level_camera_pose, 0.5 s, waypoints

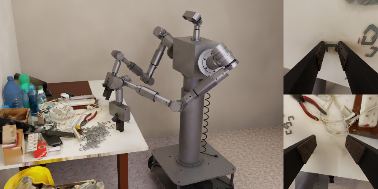R -248 731 1960, -34 93 -14, -38 0 93, 61. L -132 827 1650, 0 100 1, -67 0 74, 26. Camera 839, 0 34 94, 100 0 0
R438683740466593486462500593061 L467707663500600501433500574026

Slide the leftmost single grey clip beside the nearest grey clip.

R438683740466593486462500593060 L467706664500600500431500573018
